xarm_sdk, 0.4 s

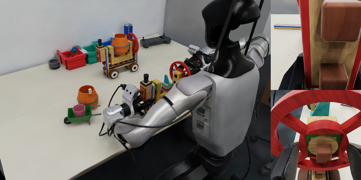R 218 -57 149, -3 97 -25, 100 3 -1, 48. L 211 117 105, 2 -100 1, -100 -2 -1, 31. Camera -325 574 625, 67 -49 -57, -59 -81 0
right.set_servo_cartesian([218.5, -57.2, 148.9, -176.7, -75.4, 88.4])
right.set_gripper_position(493)
left.set_servo_cartesian([211.3, 117.1, 104.5, -35.7, -89.3, 127.0])
left.set_gripper_position(322)

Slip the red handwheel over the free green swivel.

right.set_servo_cartesian([218.9, -54.9, 148.0, -175.2, -75.1, 87.2])
right.set_gripper_position(47)
left.set_servo_cartesian([211.3, 117.4, 104.5, -34.4, -89.4, 125.7])
left.set_gripper_position(0)
